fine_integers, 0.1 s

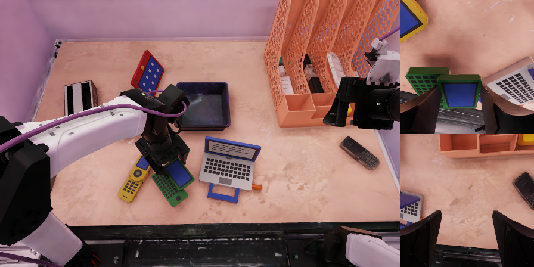R 281 -321 208, 60 10 -80, -1 -99 -13, 68. L 227 86 59, 3 -4 -100, 60 -80 5, 52. Camera -24 18 701, 48 -1 -88, -1 -100 0
28064,-32121,20836,-28661,708,-9499,6804,22722,8640,5926,29361,9846,285,5162

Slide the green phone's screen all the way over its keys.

28064,-32119,20844,-28656,703,-9514,6774,21240,8882,2726,29527,10783,-145,1078
